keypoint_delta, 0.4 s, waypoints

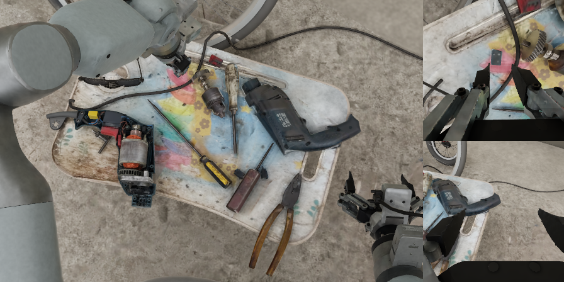R 302 1045 240, 6 57 82, 100 0 -7, 92. L -74 1182 509, 9 99 10, 75 -1 -67, 27. Camera 1223, 0 96 28, 100 0 0

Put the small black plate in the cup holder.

L502520509499501493497500504
